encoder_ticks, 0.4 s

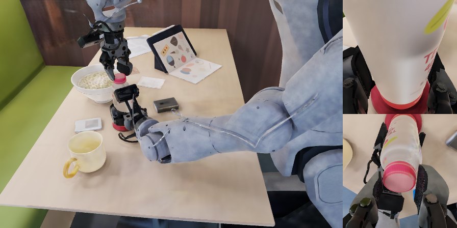R joints 27 -80 -49 -66 102 57 22, 509 -121 190, 2 1 -100, -61 -79 -2, 40. L joints 54 -101 -58 -29 95 -19 30, 509 -125 63, 62 -78 -10, -78 -62 0, 67. Camera 297 596 591, 5 -80 -60, -100 -6 0
2356,1139,1491,1302,3209,2696,2303,40,2665,903,1391,1713,3134,1837,2389,67

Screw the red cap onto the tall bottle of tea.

2356,1140,1492,1301,3210,2696,2301,0,2665,903,1391,1713,3134,1837,2389,35
